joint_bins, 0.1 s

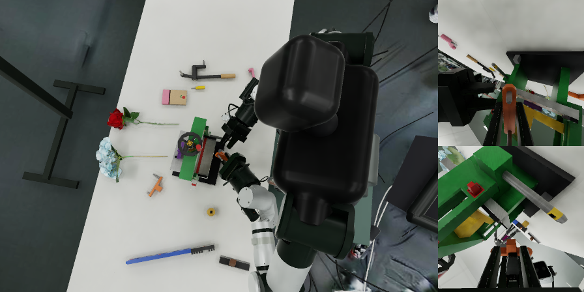R joints -3 -38 37 -105 -100 19 -51, 222 -27 139, 41 82 -40, -71 1 -70, 29. L joints -14 47 -63 -122 151 -35 7, 214 30 145, 56 -57 -60, 41 82 -40, 18. Camera 198 234 1250, 5 -22 -97, -98 -22 0

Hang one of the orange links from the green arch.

130 128 124 128 124 132 124 86 128 128 128 128 128 128 128 0
